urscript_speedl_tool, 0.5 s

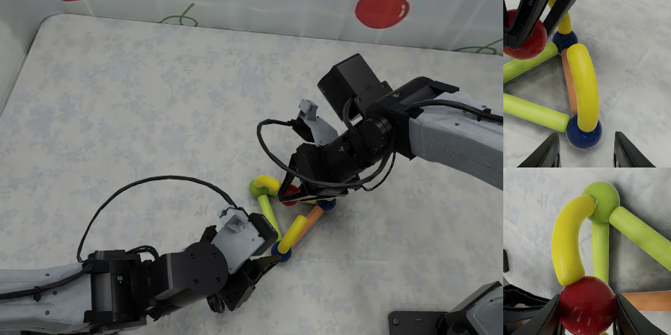R 61 588 218, -58 79 -18, 77 61 20, 35. L 17 602 133, 73 55 40, 57 -17 -81, 36. Camera 678, 0 91 41, 100 1 0

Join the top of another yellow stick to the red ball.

speedl(in_tool([0.000, 0.000, 0.000, 0.00, 0.00, 0.00]), a=5) # right
rq_move(195) # right
speedl(in_tool([-0.004, 0.005, 0.035, 0.00, 0.03, -0.01]), a=5) # left
rq_move(160) # left
